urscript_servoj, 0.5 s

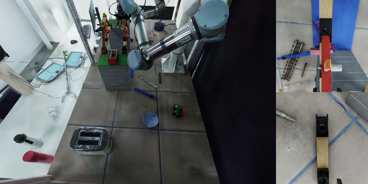R joints 68 -70 81 -79 131 -104, 636 -551 125, 3 2 -100, 71 71 3, 26. L joints -60 -155 -97 -76 -142 203, 554 5 507, 3 -43 -90, 100 8 0, 34. Camera 384 1118 1019, 2 -57 -82, -100 -5 1
servoj([1.1930, -1.2282, 1.4197, -1.3871, 2.2876, -1.8151]) # right
rq_move(181) # right
servoj([-1.0424, -2.7113, -1.6940, -1.3245, -2.4799, 3.5418]) # left
rq_move(157) # left

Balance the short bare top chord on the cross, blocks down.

servoj([1.1770, -1.2310, 1.3961, -1.3868, 2.2691, -1.8469]) # right
